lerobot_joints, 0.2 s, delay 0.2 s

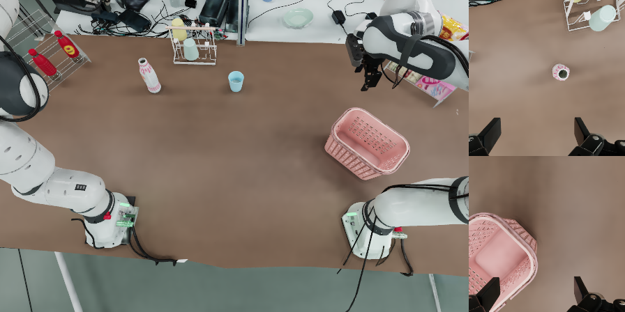R joints 15 -11 -4 -125 -4 109 -81, 464 -448 313, -6 -6 -100, 99 8 -6, 88. L joints -7 8 4 -81 1 92 9, 609 514 470, 5 2 -100, -18 -98 -3, 87. Camera -179 6 1063, 39 1 -92, 4 -100 0
{"right_j1.pos": 15.0, "right_j2.pos": -11.4, "right_j3.pos": -3.6, "right_j4.pos": -124.8, "right_j5.pos": -4.0, "right_j6.pos": 109.1, "right_j7.pos": -80.8, "right_grip.pos": 100, "left_j1.pos": -6.7, "left_j2.pos": 7.6, "left_j3.pos": 4.1, "left_j4.pos": -81.0, "left_j5.pos": 1.3, "left_j6.pos": 91.7, "left_j7.pos": 8.7, "left_grip.pos": 99}

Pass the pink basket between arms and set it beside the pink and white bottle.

{"right_j1.pos": 18.1, "right_j2.pos": -14.9, "right_j3.pos": -3.4, "right_j4.pos": -135.4, "right_j5.pos": -5.3, "right_j6.pos": 115.0, "right_j7.pos": -100.6, "right_grip.pos": 100, "left_j1.pos": -6.7, "left_j2.pos": 7.6, "left_j3.pos": 4.1, "left_j4.pos": -81.0, "left_j5.pos": 1.3, "left_j6.pos": 91.7, "left_j7.pos": 8.7, "left_grip.pos": 99}
